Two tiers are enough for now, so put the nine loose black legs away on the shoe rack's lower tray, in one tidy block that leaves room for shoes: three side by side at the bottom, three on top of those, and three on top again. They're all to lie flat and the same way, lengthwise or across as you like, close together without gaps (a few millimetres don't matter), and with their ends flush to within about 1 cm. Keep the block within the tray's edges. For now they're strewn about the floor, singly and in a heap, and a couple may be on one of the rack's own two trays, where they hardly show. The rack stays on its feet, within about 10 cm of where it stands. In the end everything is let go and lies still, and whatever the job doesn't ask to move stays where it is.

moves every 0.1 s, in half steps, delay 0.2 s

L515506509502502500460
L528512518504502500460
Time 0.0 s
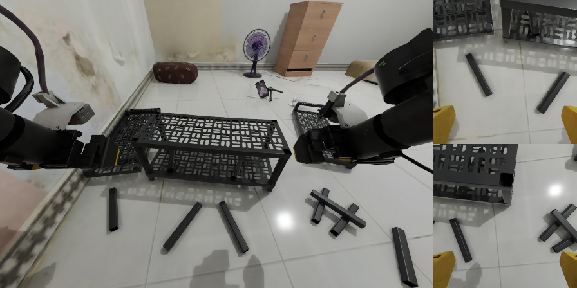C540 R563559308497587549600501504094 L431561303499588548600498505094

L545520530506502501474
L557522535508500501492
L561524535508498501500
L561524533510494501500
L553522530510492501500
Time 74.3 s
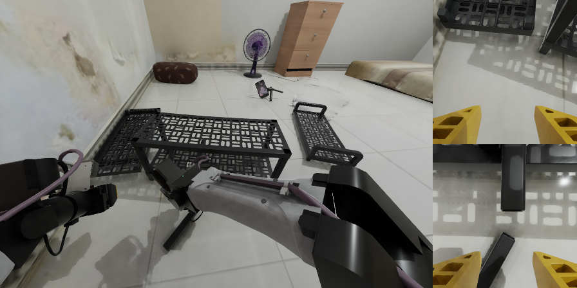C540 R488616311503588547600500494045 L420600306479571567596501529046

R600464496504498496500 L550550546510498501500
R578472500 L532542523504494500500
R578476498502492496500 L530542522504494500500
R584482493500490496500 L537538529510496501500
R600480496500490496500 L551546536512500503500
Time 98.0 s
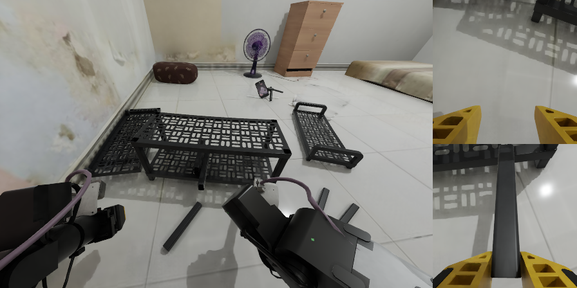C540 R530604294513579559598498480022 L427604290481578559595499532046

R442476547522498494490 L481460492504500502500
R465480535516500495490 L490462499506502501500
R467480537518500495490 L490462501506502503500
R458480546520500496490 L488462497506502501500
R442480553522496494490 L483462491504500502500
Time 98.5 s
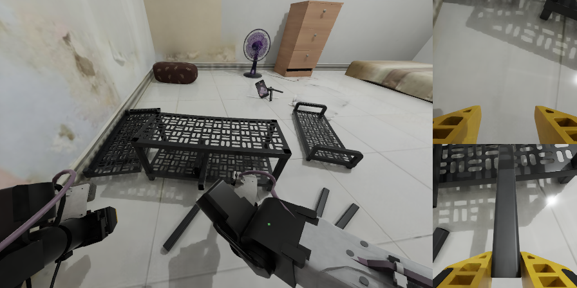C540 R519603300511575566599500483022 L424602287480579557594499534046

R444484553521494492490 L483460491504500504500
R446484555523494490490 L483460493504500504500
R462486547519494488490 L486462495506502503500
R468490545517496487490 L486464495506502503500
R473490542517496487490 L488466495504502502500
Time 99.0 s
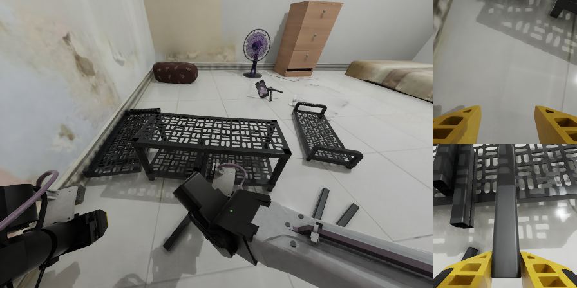C540 R504603311506567574599505487022 L420600284477581554592500538046

R475490540515496489490 L490466497
R483492534513496487490 L490466499504502504500
R489494531511498487490 L494468500
R494494529509500489490 L494468500504502502500
R498494524509500489490 L494470500
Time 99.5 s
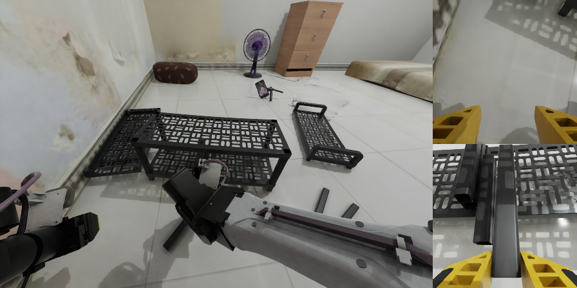C540 R496604318504562579600504491022 L417600281477582552592501540046

R504490520507502491490 L494470502506502503500
R506490522507502491490 L496470504506502503500
R506492522507504491490 L494470502504502504500
R506494524507504491490 L492468501
R508496521505504492490 L492470501
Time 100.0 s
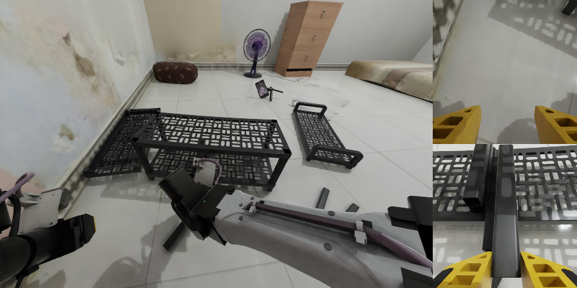C540 R493605320504560580600503493022 L416599280476583551591501541046

R512492519505504494490 L496470504506502501500
R511488515505504494490 L500472506506504501500
R513488513505504494490 L501472508506504503500
R515488513505504494490 L501472508506504503500
R515490511505504494490 L501472508506502503500
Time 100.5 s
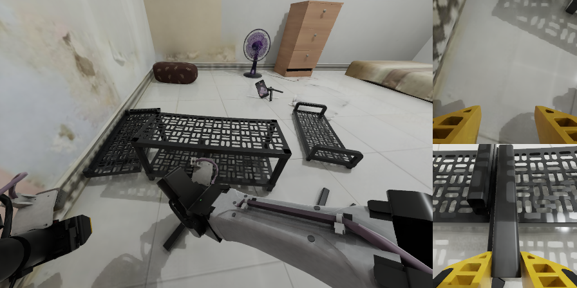C540 R492606321504560580600503493022 L415599279476583550591501542046

R515490511505504494490 L501472508506502503500
R515490511505504494490 L501472508506502503500
R517490511505504494490 L500472506506502503500
R517490511505504494490 L500472506506502503500
R517492511505504492490 L500476506506502503500
R517492511505504492490 L502482506506502501500
R517492511503504492490 L502482506506502501500
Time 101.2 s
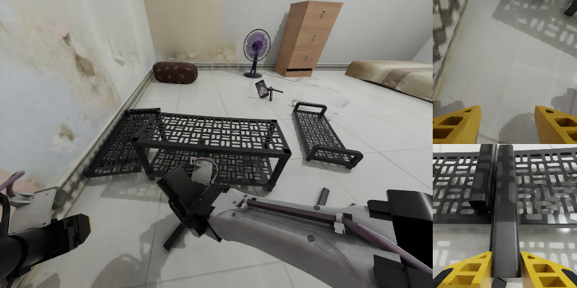C540 R492605321503560580600503494022 L415598279476583551591501542046

R517492511503504492490 L502482506
R517492511505504494490 L502482504
R517492511505504494490 L502482504
R519492508503504492490 L502484504
R521494508503504492490 L500486504
R519494508503504492490 L500486504
R519494508503504492490 L500486502
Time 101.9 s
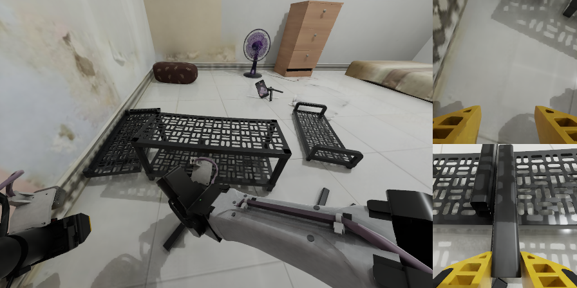C540 R492605322503559580600504494022 L415597280476582551591501541046

R519494508503504492490 L500486502
R519494508503504492490 L502486502
R519494508503504492490 L500486502
R521494508503504492490 L500486502
R519494508503504492490 L500486502
R515494507501504494490 L500486502
R512496503 L500486502
R510496503 L500490502
R510494505 L500494502
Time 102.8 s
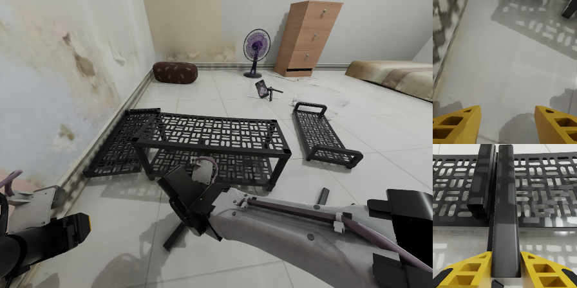C540 R493605322505559581600501493022 L415596280476582552591500541046

R508494505
R508494505
R508494505
R508494505
R501502510
R493508515
R491512511
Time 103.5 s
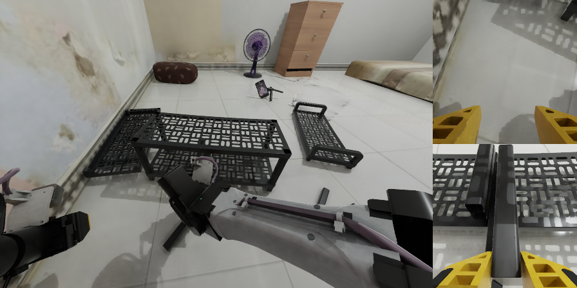C540 R493605323506558581600501493022 L415596280476582553591500541046

R491512511
R489508513
R487506513
R491506511
R493506511504502502490
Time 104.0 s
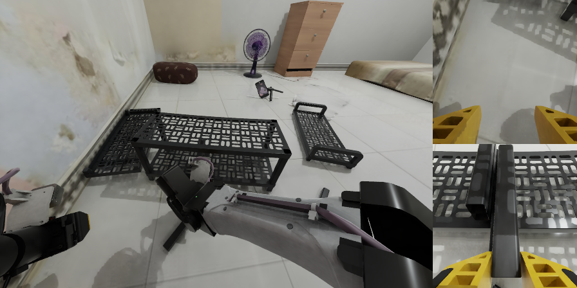C540 R491608324507559581600499492022 L415596280476582553591500541046

R491506511
R493506511
R495506508
R497504508
R497504506
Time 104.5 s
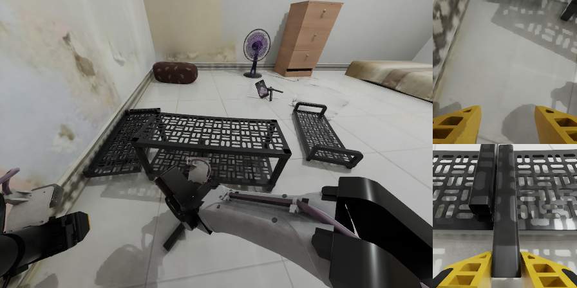C540 R490609326507558581600499492022 L415596280476582553591500541046

R498502504
R498502504
R498502504
R498502504
hold
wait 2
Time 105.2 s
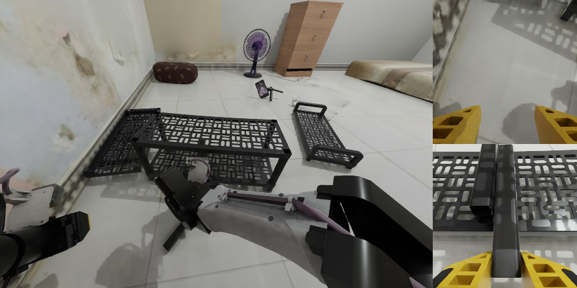C540 R489610326507558581600500491022 L415596280476582553591500541046

hold
hold
hold
R500500500498500500539
R500500500498500500539
R500500500500500500529
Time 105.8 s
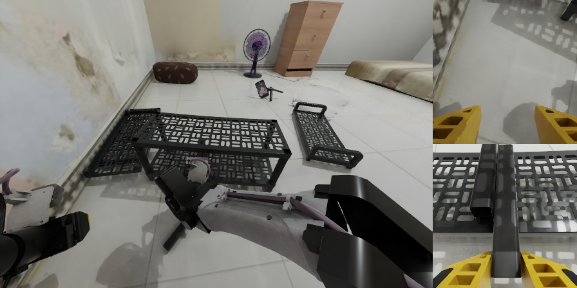C540 R489610327507557582600500491031 L415596280476582553591500541046

hold
R502504496
R502504496
R502504496
R501508492
R501514488496500498500
R500524480
R500534472494500500500
R501544468492500501500
R501552462492500499500
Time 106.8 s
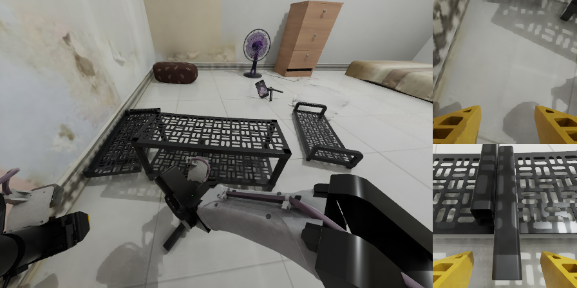C540 R489610327507557582600500491059 L415596280476582553591500541046

R501556464492500499500
R501554468492500501500
R504546482492500501500
R503540490494500500500
R504536496494498499500
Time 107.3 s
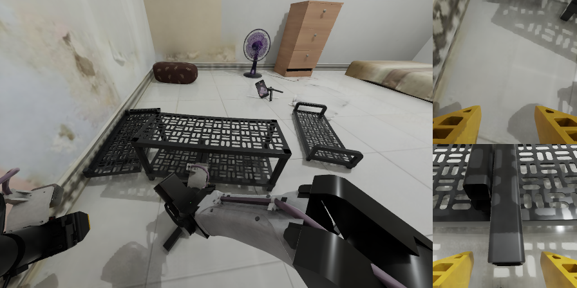C540 R489616324508559580600500490059 L415596280476582553591500541046

R508534499492498499500
R506528498492498499500
R508524501492498499500
R506520505494498499500
R502516504
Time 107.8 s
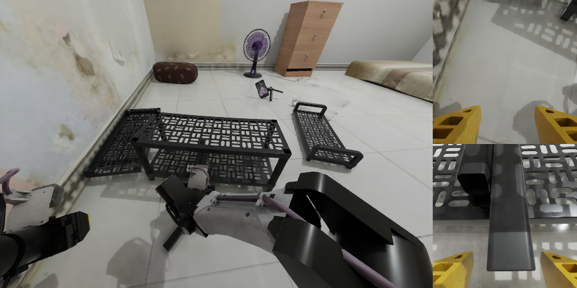C540 R489619326508560580599501490059 L415596280476582553591500541046

R500512502
R498508502
R496506502
R496504500
R496504498
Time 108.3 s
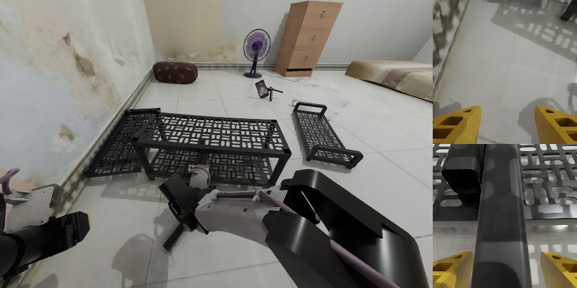C540 R490620327508561579599500490059 L415596280476582553591500541046

R494502499
R494502499
R496502498
R494502499
R494502499
R496502498
R496502498
R494502499
R496502498
R496502498
R496502498
R494502499
R496502498
R496502498
R496502498
R496502498
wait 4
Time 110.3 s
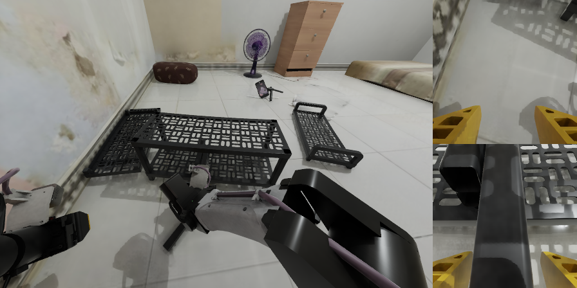C540 R490621327508562578600500491059 L415596280476582553591500541046

hold
hold
R500500500500500500460
R500500500500500500460
R500500500500500500460
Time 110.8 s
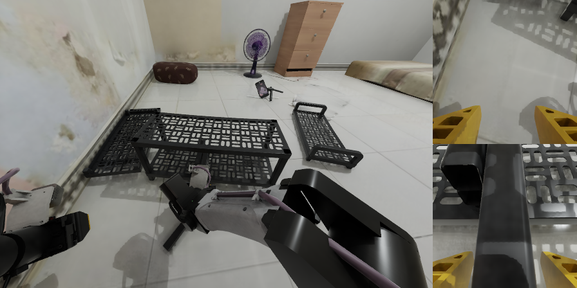C540 R489621327507562578600500491040 L415596280476582553591500541046

R500500500500500500478
R500500500500500500479
R500500500500500500479
R500500504
R501500508
R501498518
R504500524500498500490
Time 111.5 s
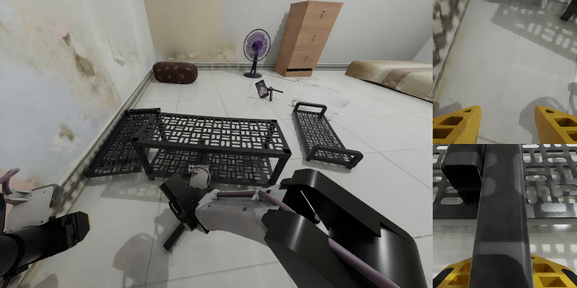C540 R489621327507562578600500491022 L415596280476582553591500541046

R506500522
R505500518
R503500518
R501500518
R503500516
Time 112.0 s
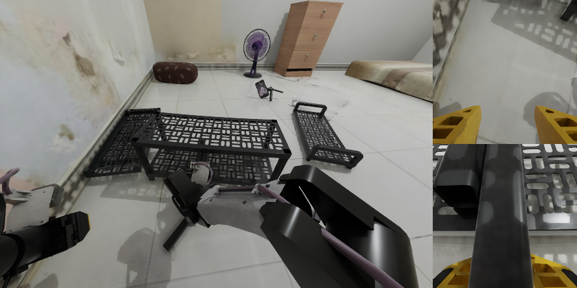C540 R490621331506562578600501492022 L415596280476582553591500541046

R503500516
R503500514500498498490
R503500512
R502500506
hold
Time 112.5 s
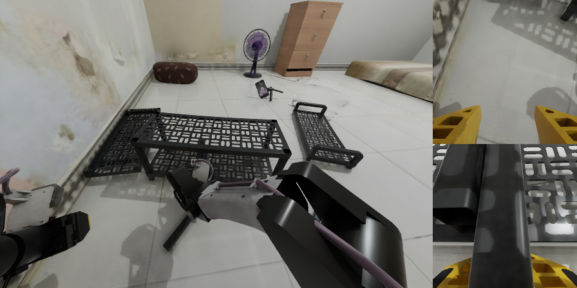C540 R490621334506562578600501492022 L415596280476582553591500541046

hold
hold
R500500502500500498525
R500500502500500500525
R500500502500500500520
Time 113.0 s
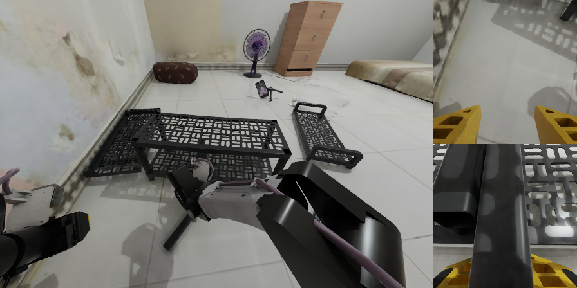C540 R490621334506562578600500493025 L415596280476582553591500541046

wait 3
R499498482 L510508505498506500500
R497498466 L519512510498512500500
R495494440 L530524520498520500500
R497490414 L538534525498526500500
R510480399 L550546524496530498500
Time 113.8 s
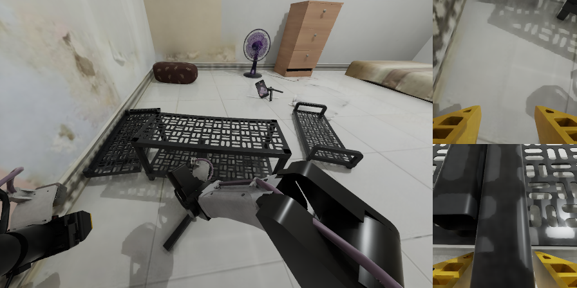C540 R489622333506562578600500493045 L417595282478581554593501536046

R520464402504508506500 L558554519494532497500
R528460423506512505500 L549548514496528498500
R552468450505516508500 L547546510496526498500
R580478469502518506500 L549546508494528499500
R600484478500520504500 L555546508494530499500
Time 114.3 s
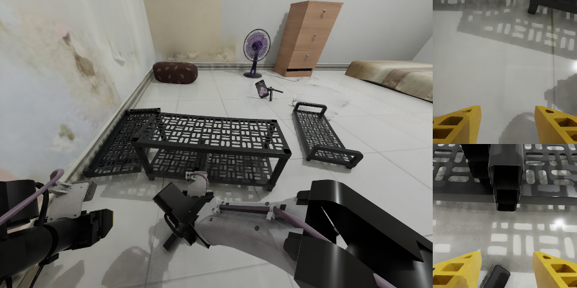C540 R490619317506564576600499494045 L426601287489581558599501517046

R607486483500520504500 L552548518496530498500
R607492485498520504500 L548552526496528498500
R605496483496518502500 L547552532496526498500
R573500484496512502500 L533550515492518499500
R571502480496510500500 L533546507492518499500
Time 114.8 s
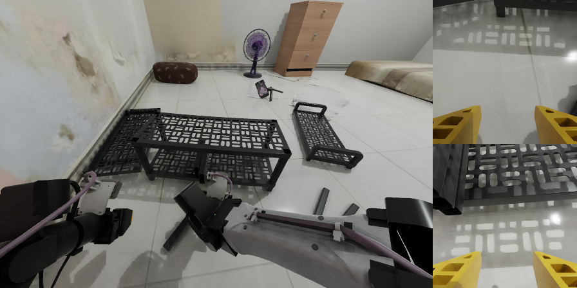C540 R508617316514565575598501482045 L436605294500579561600502497046

R578506475494510500500 L537546507492520499500
R598504474494514500500 L545544512494524500500
R570502476496508500500 L534542501494516499500
R568504474496508498500 L533536481492516501500
R576508472494508499500 L533530465492518501500
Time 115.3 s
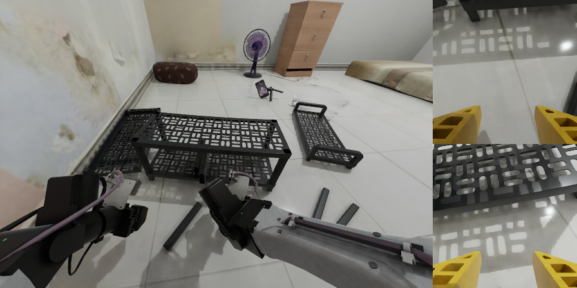C540 R523616315519566573596503472045 L443610298508581559599502484046

R596508470494512499500 L541526459492522501500
R568508472494508499500 L529524465494516500500
R564510471494508497500 L525524462492516501500
R573514466492510497500 L526526450490518501500
R593514462494514497500 L531526441490520501500
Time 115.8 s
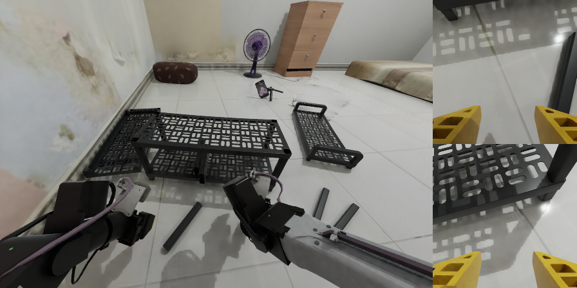C540 R535615313524567570594504465045 L448611294513582556597502474046

R564512469496508498500 L525522458494516500500
R559516467494506499500 L521526460494514500500
R567518462492508499500 L520530452492516501500
R585518457494512499500 L523534444490518501500
R555518463494506499500 L517528460494514500500
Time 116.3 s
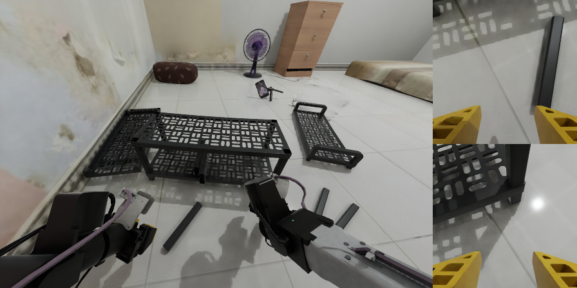C540 R551615310531568566589503455045 L452612285518583553594502465046

R553520461492506499500 L515528465494512500500
R561520457492508499500 L517534458490512501500
R578518451492514499500 L520538452490516501500
R551518460494506499500 L513532467492512501500
R547520458492506499500 L514538473492510501500
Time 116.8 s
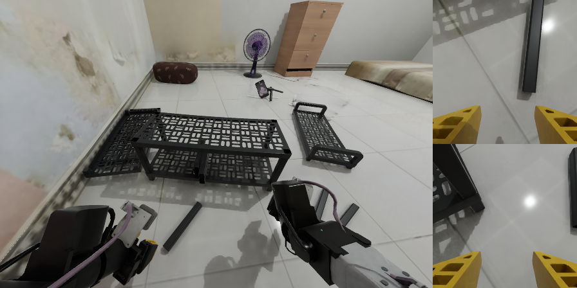C540 R566615305539568562583504445045 L456613278522583551590502457046

R554520451492508499500 L516544473492510501500
R566516446492514499500 L518548470492510501500
R568526452494512499500 L514550481494508500500
R563538461492510499500 L511550491494504500500
R546542468492504501500 L508546495494500500500
